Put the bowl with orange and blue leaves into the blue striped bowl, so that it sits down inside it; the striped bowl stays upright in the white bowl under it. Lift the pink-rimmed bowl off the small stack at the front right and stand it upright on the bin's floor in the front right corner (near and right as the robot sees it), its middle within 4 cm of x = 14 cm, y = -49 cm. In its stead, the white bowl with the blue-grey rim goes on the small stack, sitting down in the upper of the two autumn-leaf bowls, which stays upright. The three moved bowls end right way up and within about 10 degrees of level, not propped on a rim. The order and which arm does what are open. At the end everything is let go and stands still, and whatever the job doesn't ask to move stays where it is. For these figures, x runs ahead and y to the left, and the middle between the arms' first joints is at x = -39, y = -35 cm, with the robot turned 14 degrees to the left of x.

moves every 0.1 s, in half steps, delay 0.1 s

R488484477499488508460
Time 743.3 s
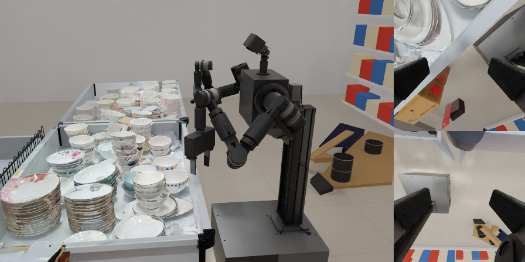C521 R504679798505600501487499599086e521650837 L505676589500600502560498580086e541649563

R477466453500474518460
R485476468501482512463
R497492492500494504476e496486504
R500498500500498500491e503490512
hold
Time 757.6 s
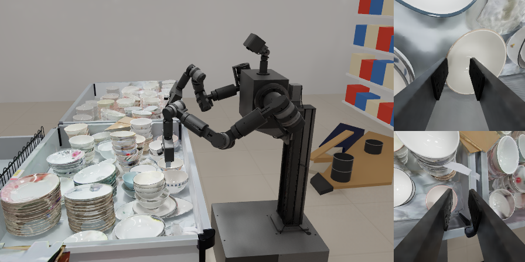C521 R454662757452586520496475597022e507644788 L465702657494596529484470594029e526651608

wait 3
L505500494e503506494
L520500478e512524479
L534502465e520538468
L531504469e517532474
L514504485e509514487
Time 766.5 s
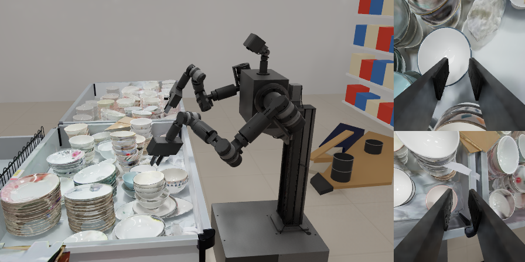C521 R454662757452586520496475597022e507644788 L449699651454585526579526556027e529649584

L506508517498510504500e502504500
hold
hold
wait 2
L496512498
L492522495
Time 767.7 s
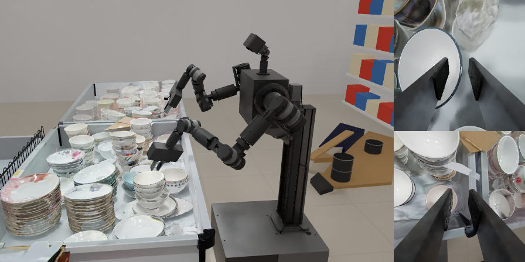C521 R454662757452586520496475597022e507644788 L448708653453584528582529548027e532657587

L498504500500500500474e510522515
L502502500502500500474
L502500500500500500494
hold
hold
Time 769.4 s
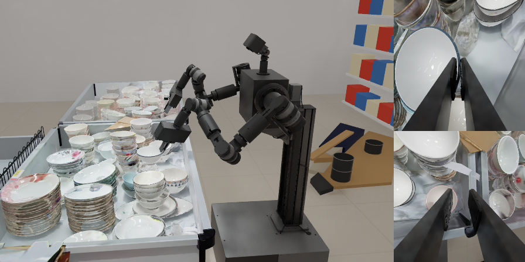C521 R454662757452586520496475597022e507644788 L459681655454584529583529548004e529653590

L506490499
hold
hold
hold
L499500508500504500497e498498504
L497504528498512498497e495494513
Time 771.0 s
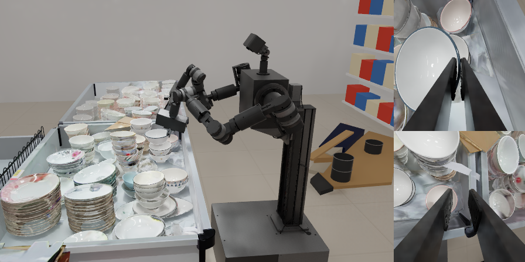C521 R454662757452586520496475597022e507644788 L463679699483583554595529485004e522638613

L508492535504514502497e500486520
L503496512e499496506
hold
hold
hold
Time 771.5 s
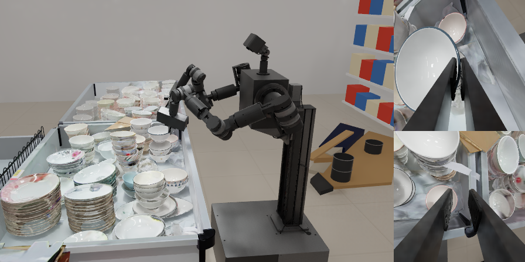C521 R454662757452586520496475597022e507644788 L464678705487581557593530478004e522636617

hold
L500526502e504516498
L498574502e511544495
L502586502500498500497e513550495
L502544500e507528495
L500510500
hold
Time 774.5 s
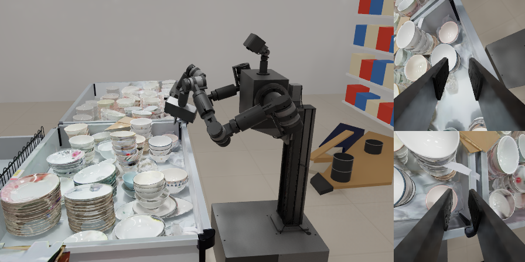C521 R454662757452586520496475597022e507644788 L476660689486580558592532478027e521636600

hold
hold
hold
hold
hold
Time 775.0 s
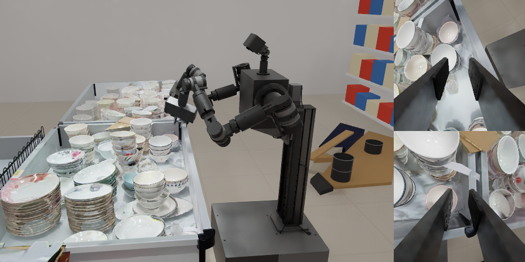C521 R454662757452586520496475597022e507644788 L476660689486580558592532478027e521636600

hold
hold
hold
hold
hold
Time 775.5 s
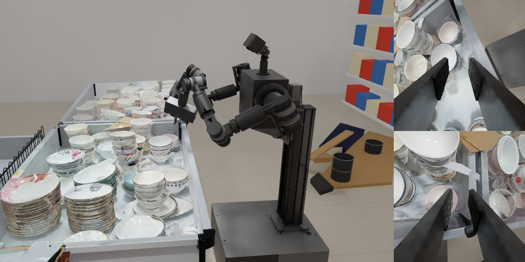C521 R454662757452586520496475597022e507644788 L476660689486580558592532479027e521636600

hold
hold
hold
hold
hold
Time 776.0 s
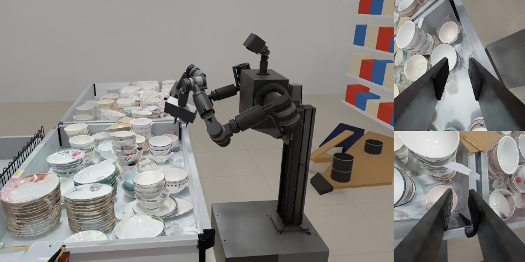C521 R454662757452586520496475597022e507644788 L476660689486580558592532479027e521636600

done
